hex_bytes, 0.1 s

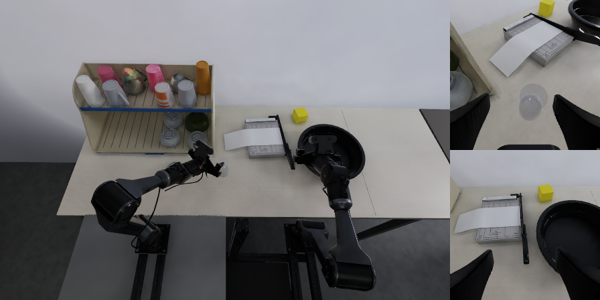R 338 747 448, -3 65 76, 100 1 3, 80. L -30 859 476, 51 61 61, 75 2 -66, 81. Camera 1017, 2 86 52, 100 -2 0

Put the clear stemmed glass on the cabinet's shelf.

80B81B7ED7F57F980D3127F78248107E780381133C
